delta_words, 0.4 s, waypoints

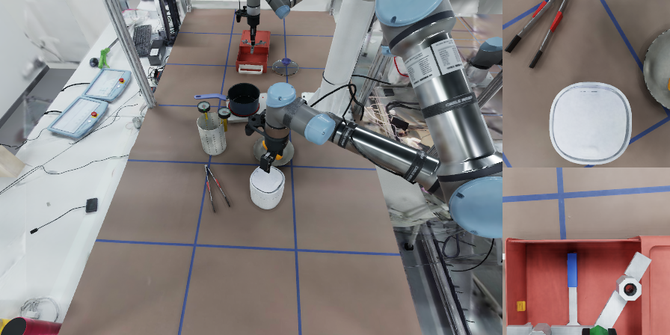R 9 875 1567, 0 100 1, 9 -1 100, 19. L 77 756 547, 0 100 0, 56 0 83, 87. Camera 1017, 0 82 57, 100 0 0

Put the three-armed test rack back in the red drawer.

R left 1 down 32 near 2 ccw 1 tipright 1 close 19 L open 1
